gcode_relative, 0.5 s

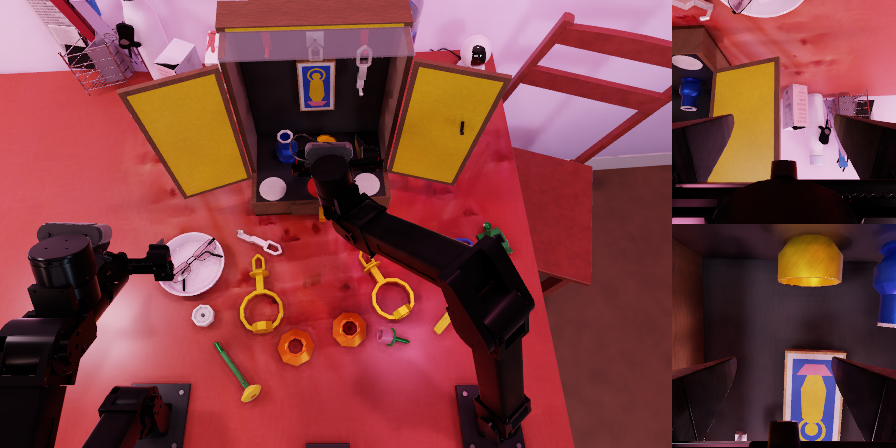R 505 -19 165, 97 3 -26, -4 100 -3, 77. L 254 307 225, 77 1 -64, -1 100 1, 86. Camera -5 -4 861, 43 -2 -90, 0 -100 2

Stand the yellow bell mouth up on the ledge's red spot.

T1 G91 G1 X1.8 Y12.9 Z-43.6 A0.4 B4.6 C1.3 S77.6
T2 G91 G1 X0.0 Y0.0 Z0.0 A0.0 B0.0 C0.0 S86.5
